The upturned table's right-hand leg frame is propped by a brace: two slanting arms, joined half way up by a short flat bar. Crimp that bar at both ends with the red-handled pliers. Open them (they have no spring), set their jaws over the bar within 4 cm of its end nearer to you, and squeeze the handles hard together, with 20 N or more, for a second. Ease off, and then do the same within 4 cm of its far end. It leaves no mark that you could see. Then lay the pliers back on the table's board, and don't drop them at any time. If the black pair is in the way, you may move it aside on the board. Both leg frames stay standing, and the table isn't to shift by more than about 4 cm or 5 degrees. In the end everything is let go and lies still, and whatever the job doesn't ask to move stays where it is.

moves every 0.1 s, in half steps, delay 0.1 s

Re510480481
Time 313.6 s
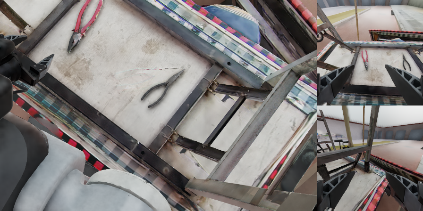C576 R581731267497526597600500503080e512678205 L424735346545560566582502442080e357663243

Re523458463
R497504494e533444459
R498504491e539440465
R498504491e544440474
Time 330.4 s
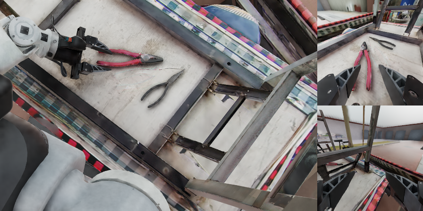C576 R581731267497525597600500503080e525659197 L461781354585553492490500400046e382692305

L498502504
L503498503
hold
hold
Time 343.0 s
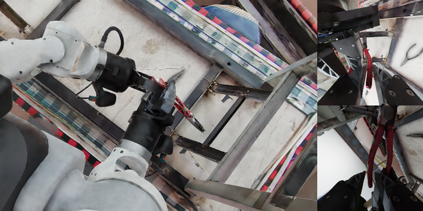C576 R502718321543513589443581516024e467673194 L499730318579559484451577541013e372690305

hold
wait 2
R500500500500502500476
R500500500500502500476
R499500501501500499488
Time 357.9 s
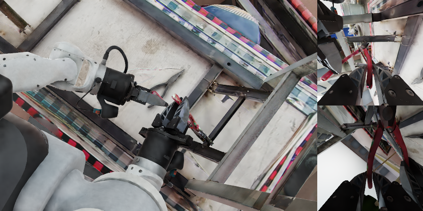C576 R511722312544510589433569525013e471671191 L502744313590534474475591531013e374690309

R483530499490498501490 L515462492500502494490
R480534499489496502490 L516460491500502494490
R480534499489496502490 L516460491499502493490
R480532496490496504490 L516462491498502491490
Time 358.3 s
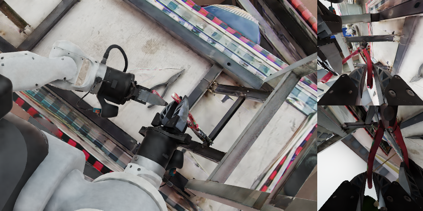C576 R511722313545510589434571525013e471672191 L502743314589537475472590533013e374689309

R480532496491496505490 L518462490496502490490
R482532495491496505490 L518464490496502490490
R482532495491496505490 L518464490496502490490
R482532495491496505490 L518464490496502490490
R482532495491496505490 L518464490496502490490
R482532495491496505490 L518464490496502490490
R482532495490496504490 L518464490496502490490
R478538493488496505490 L523456487498502489490
R474542491487494506490 L528446483496502487490
R472544490487494506490 L528444483495502486490
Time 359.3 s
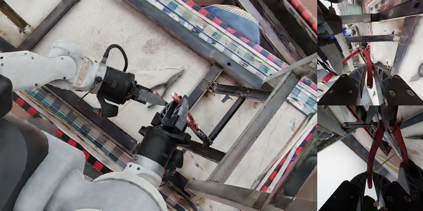C576 R510722313545510589435571525013e470672191 L501743314589538475471590533013e374689309

R471548491487494506490 L528442483495502486490
R471546491487494506490 L528442483495502486490
R471546491487494506490 L528444483495502486490
R471546491488494508490 L528444483495504483490
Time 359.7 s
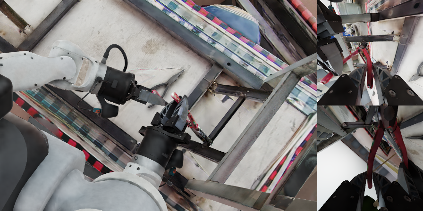C576 R510722313545510589435572525013e470672191 L502743314589539476470589533013e373689308

R471546491488494508490 L528444483495504483490
R471546491487494506490 L528444483495504483490
R472546490487494506490 L528444483494504484490
R472546490487494506490 L528444483495504486490
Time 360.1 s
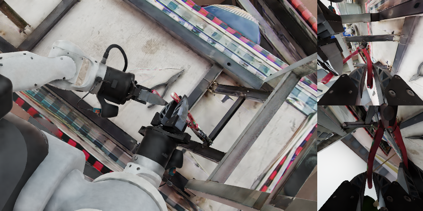C576 R510722313544510589435571525013e470672191 L501743314589538476471590533013e373689308

R472546490487494506490 L528444483495502486490
R472546490487494506490 L528444483495502483490
R472546490488494508490 L528444483495504483490
R474546491488494508490 L528444483495504483490
R474546491487494506490 L528444483494504484490
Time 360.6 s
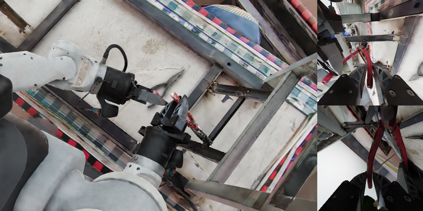C576 R510722313544510589434571525013e471672191 L502743314589538476470590533013e373689308

R482534492490496504490 L522460486496504487490
R492520491493498504490 L515476489496504490490
R502508490496502501490 L509490492498502491490
R510496491499504499490 L503504495499502496490
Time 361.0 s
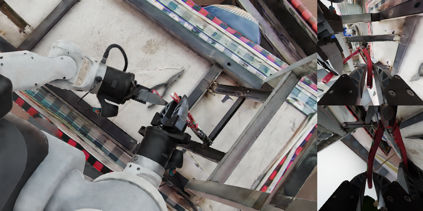C576 R510722313544510589434571525013e471672191 L502743314590537475472590533013e374689309

R516490491503504500490 L500514497
R520484490507504502490 L496522501496500498490
R523480490510504505490 L493526501493500495490
R525476491511504506490 L491528505492498494490
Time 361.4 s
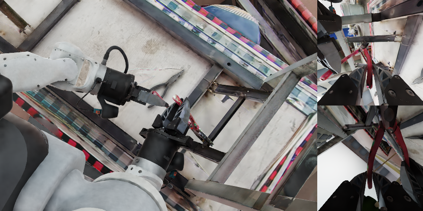C576 R511721312545510589432569527013e470671190 L502744313591532473476592531013e375690309

R519482494508502503490 L493524504
R513486496 L493520504
R495474512503502497490 L479502519
R479466524 L464486529
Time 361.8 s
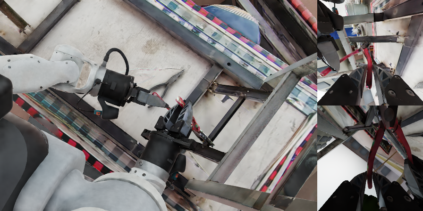C576 R512720311545509589430566528013e471670190 L502745313592528473480594528013e376690309

R475468535501502499490 L471474537501500501490
R481480536499500501490 L485472535
R507486550499500499490 L511482549500500497490
R529492563 L531490561
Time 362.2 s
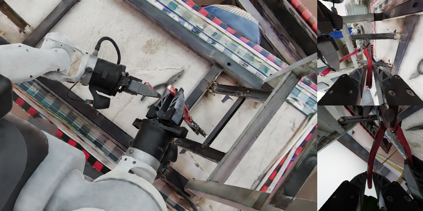C576 R508717317545511589430566527013e469672192 L497741319592529473479594528013e372688312

R532494557 L534494556499500496490
R537492550 L537492550500500500490
R547492549503502500490 L544492549
R551490551504500502490 L551488554504500502490
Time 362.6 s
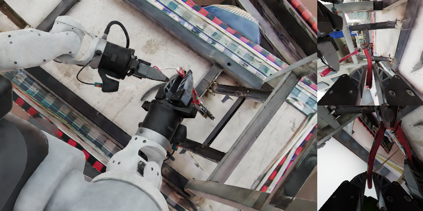C576 R514716328545511589430567527013e471679199 L504741330592529472479594528013e380688317

R545490548 L544488549
R533492534504502502490 L532490536
R527498527 L525496528
R524502524499500499490 L523500523
